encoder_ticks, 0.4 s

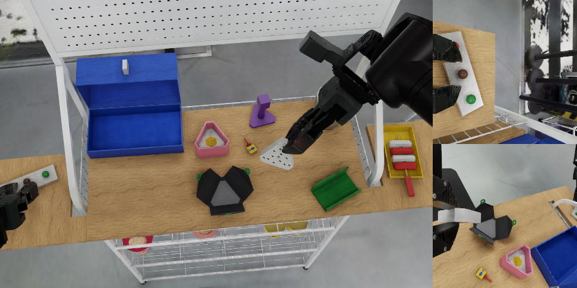R joints -100 -31 107 -61 -65 48 77, 518 -123 283, -27 61 -75, 81 -27 -51, 19. L joints -40 76 -54 -94 91 33 18, 552 455 129, 67 0 -74, 0 -100 1, 30. Camera 146 60 1100, 43 -5 -90, -11 -99 0
914,1695,3266,1357,1309,2596,2930,19,1598,2917,1431,976,3089,2420,2253,30

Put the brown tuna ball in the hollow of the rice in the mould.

914,1695,3266,1357,1309,2596,2930,7,1591,2890,1426,1008,3070,2423,2242,27
